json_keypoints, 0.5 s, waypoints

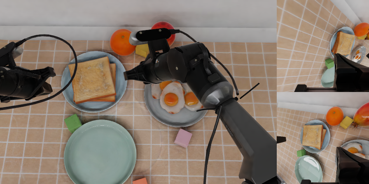R 443 -9 96, 26 37 -89, 36 -89 -26, 0. L 393 229 97, 25 -32 -91, 36 -85 39, 0. Camera 157 -13 757, 34 2 -94, 5 -100 -1
{"right": {"points": [412.4, -53.1, 203.6, 439.9, 0.1, 99.1, 447.1, -17.8, 93.8]}, "left": {"points": [362.4, 267.0, 206.6, 396.1, 220.4, 100.8, 388.9, 237.3, 92.9]}}

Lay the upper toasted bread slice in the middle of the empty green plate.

{"right": {"points": [427.4, -16.4, 185.7, 449.7, 42.2, 82.9, 457.6, 24.9, 76.7]}, "left": {"points": [392.9, 260.2, 187.6, 421.0, 205.8, 84.0, 413.2, 222.0, 75.3]}}
